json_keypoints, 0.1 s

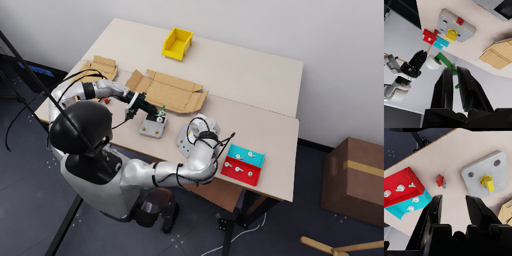R 250 -240 119, 18 -7 -98, 39 92 1, 34. L 299 -18 135, 7 -87 -50, 86 30 -41, 8. Camera -145 -360 937, 46 19 -86, 38 -92 0
{"right": {"points": [228.7, -232.6, 237.0, 239.5, -265.3, 119.0, 260.3, -215.6, 119.4]}, "left": {"points": [291.3, 86.3, 194.1, 311.5, -13.4, 128.9, 287.2, -21.8, 140.3]}}

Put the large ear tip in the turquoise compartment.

{"right": {"points": [224.0, -179.0, 254.9, 255.0, -196.3, 137.2, 257.0, -142.5, 142.2]}, "left": {"points": [291.3, 86.2, 194.0, 307.8, -14.7, 130.5, 290.6, -20.7, 138.6]}}
